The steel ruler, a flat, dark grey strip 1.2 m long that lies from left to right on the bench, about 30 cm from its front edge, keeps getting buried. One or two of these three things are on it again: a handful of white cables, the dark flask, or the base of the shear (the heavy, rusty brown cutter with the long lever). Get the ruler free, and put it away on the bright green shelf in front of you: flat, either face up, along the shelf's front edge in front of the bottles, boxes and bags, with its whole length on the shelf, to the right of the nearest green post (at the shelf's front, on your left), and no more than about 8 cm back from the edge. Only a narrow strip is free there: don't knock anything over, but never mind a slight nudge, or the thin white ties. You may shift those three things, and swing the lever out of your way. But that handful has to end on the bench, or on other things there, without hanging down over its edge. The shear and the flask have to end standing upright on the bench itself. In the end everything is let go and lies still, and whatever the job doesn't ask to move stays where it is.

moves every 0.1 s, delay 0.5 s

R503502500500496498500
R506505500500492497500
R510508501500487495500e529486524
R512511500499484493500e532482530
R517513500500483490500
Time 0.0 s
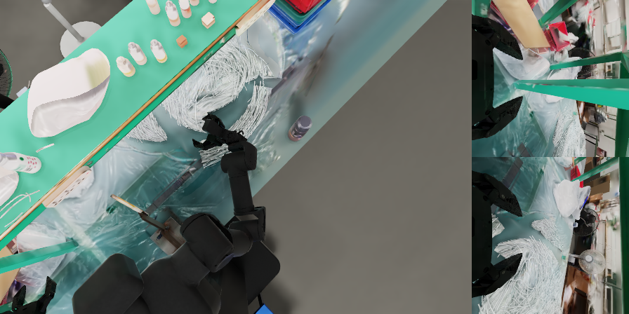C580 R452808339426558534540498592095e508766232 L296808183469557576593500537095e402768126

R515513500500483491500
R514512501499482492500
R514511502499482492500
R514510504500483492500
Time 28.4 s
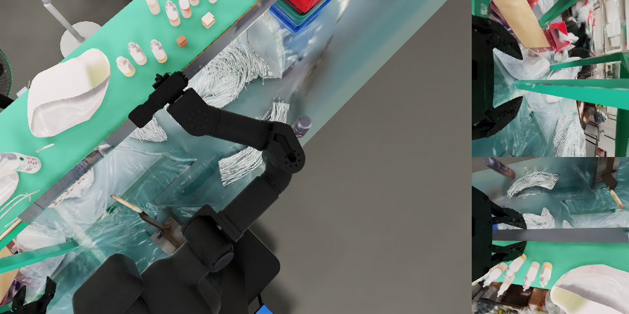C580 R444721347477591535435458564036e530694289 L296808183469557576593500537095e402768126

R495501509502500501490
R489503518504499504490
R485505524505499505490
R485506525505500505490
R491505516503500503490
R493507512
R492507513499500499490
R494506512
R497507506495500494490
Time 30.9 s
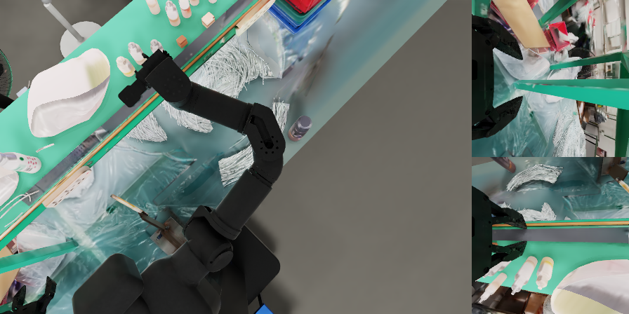C580 R435730362480593532433464565036e519679295 L296808183469557576593500537095e402768126

R501501500500500500506
hold
hold
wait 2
R503491497
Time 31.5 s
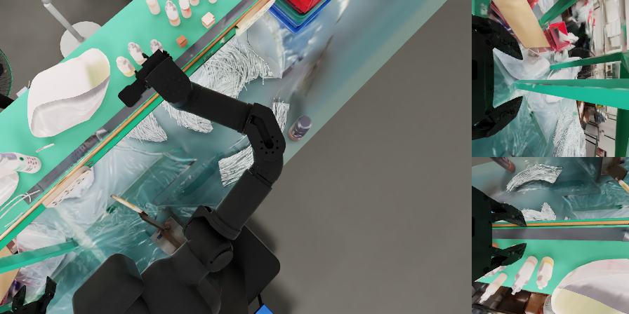C580 R435730362480593532433464565048e519679295 L296808183469557576593500537095e402768126

R505482494
R510473488502500502500
R516470483503500503500
R516477483503500504500
R512485486503500504500
R510491488502500503500
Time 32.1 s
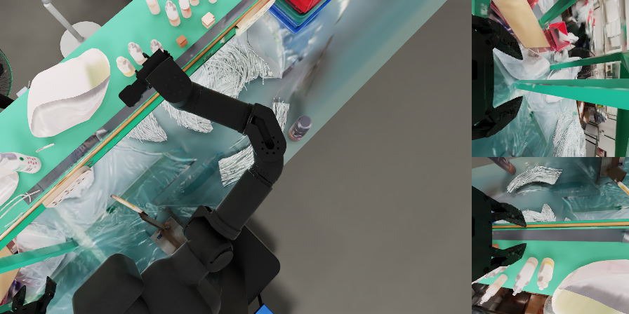C580 R436728361481593531433465565049e520680294 L296808183469557576593500537095e402768126

R508493490
R507494492
R504496495501500502500
R503496496
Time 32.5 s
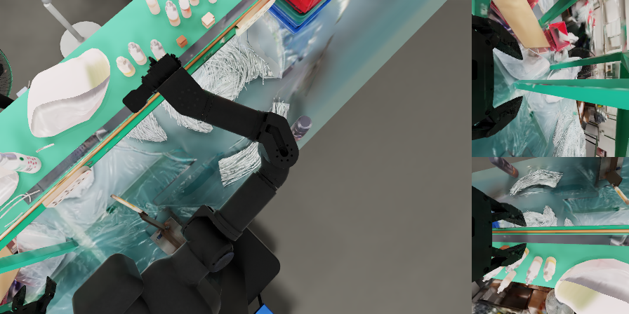C580 R442719356479592534434461564049e526685292 L296808183469557576593500537095e402768126

R504497495
R504496496
R504496496501500501500
R504496496
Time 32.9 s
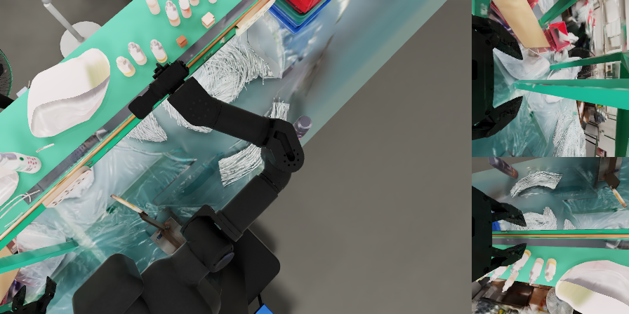C580 R446717352477591536435459564049e529691290 L296808183469557576593500537095e402768126

R503497496
R501498498
hold
hold
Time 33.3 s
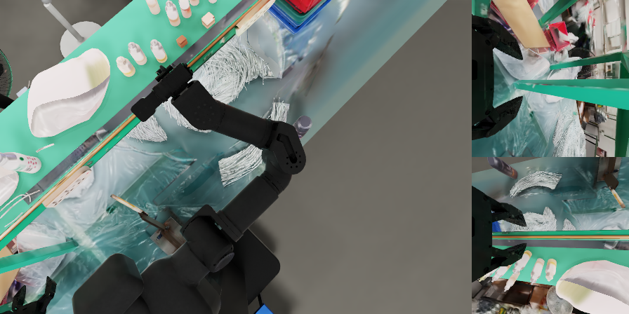C580 R448716350476590536436457564049e530694289 L296808183469557576593500537095e402768126

hold
hold
hold
hold
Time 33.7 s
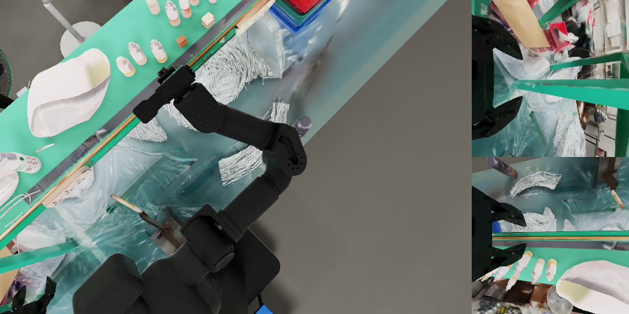C580 R449715349476590536436457564049e531695289 L296808183469557576593500537095e402768126

hold
hold
hold
hold
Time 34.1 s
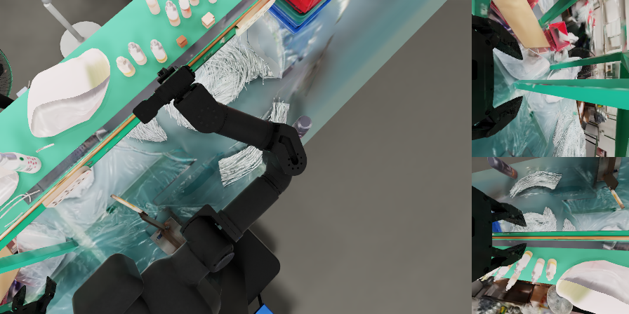C580 R449715349476590537436457563049e531695289 L296808183469557576593500537095e402768126

hold
hold
hold
hold
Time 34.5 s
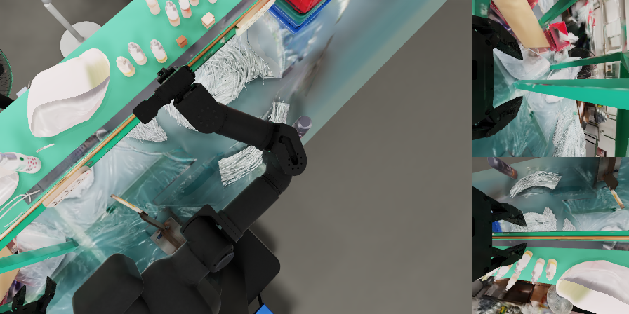C580 R449715349475590537436457563049e531695289 L296808183469557576593500537095e402768126

done
